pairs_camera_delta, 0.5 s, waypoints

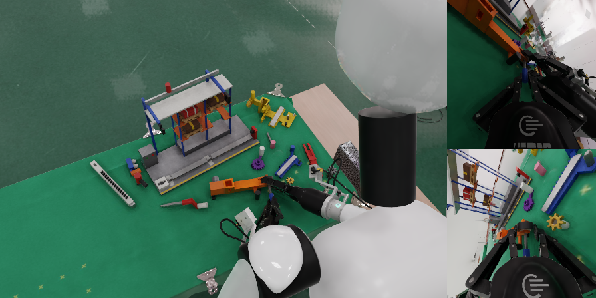R 156 114 1334, -68 -26 69, 57 40 72, 44. L 162 175 1291, 24 -57 79, 63 -53 -57, 16. Camera 1196, 0 -57 -82

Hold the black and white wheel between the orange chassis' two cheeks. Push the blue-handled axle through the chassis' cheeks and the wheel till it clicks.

R: position x=+0 y=+0 z=+0 rotation rx=+0.0 ry=-0.1 rz=+0.0 grip=-44 | L: position x=-2 y=-10 z=+7 rotation rx=-0.1 ry=-0.1 rz=+0.0 grip=-16
